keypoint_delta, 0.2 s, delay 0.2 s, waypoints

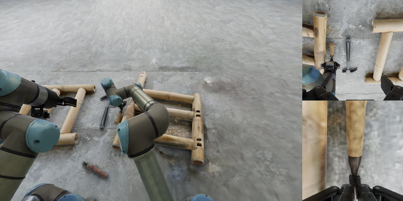R -251 905 732, 12 99 12, -99 10 12, 4. L -407 514 437, -1 87 49, -100 -1 -2, 88. Camera 935, -1 75 67, 100 1 0

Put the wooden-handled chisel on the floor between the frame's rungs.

R498472500495501501504500500
